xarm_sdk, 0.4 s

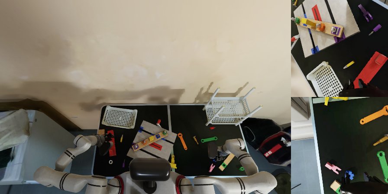R 209 -472 113, 1 -1 -100, 100 -9 1, 43. L 321 268 151, 32 -30 -90, -64 63 -44, 18. Camera -12 21 1329, 50 0 -87, 0 -100 0
right.set_servo_cartesian([208.6, -471.8, 112.5, 179.7, 0.3, 84.9])
right.set_gripper_position(576)
left.set_servo_cartesian([320.8, 268.5, 151.2, -153.8, 0.7, -134.3])
left.set_gripper_position(244)

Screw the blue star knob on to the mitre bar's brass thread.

right.set_servo_cartesian([199.3, -500.7, 87.7, 179.8, 0.0, 91.1])
right.set_gripper_position(593)
left.set_servo_cartesian([320.8, 268.5, 151.1, -153.7, 0.7, -134.3])
left.set_gripper_position(238)
